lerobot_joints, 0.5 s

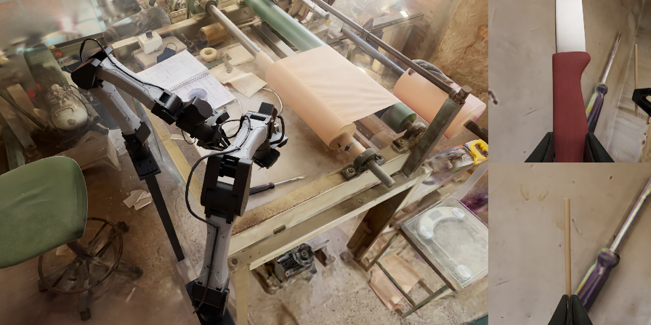R joints 43 120 104 -60 2 24, 339 -8 104, 20 14 -97, 34 -94 -6, 2. L joints -44 70 37 -12 -10 -74, 263 103 118, 63 -37 -69, 32 -68 66, 21. Camera -39 -581 937, 30 56 -77, 88 -48 -1
{"right_j1.pos": 43.3, "right_j2.pos": 119.7, "right_j3.pos": 103.9, "right_j4.pos": -60.4, "right_j5.pos": 1.9, "right_j6.pos": 23.6, "right_grip.pos": 2, "left_j1.pos": -44.4, "left_j2.pos": 69.9, "left_j3.pos": 37.4, "left_j4.pos": -11.5, "left_j5.pos": -9.7, "left_j6.pos": -74.4, "left_grip.pos": 21}

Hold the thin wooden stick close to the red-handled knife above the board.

{"right_j1.pos": 38.0, "right_j2.pos": 110.0, "right_j3.pos": 92.0, "right_j4.pos": -58.4, "right_j5.pos": 7.1, "right_j6.pos": 31.7, "right_grip.pos": 0, "left_j1.pos": -37.3, "left_j2.pos": 64.8, "left_j3.pos": 29.2, "left_j4.pos": 3.7, "left_j5.pos": 6.7, "left_j6.pos": -78.4, "left_grip.pos": 0}
